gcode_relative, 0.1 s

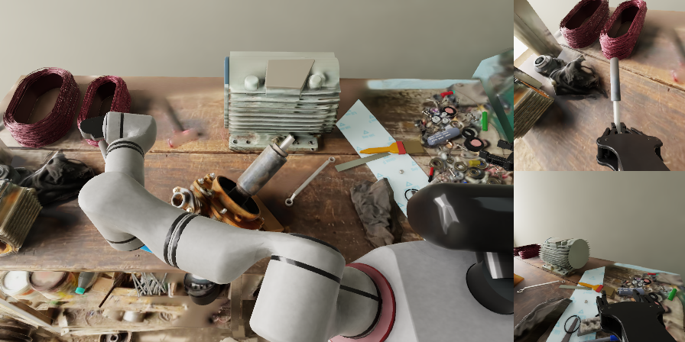R 422 -296 172, 81 47 -35, 51 -86 0, 62. L 372 647 63, 23 38 -90, 54 -82 -21, 13. Camera -135 280 780, 62 1 -78, 1 -100 0

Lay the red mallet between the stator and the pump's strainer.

T1 G91 G1 X0.0 Y0.0 Z0.0 A0.0 B0.0 C0.0 S62.8
T2 G91 G1 X-2.7 Y0.6 Z6.3 A0.3 B-1.3 C5.8 S0.0
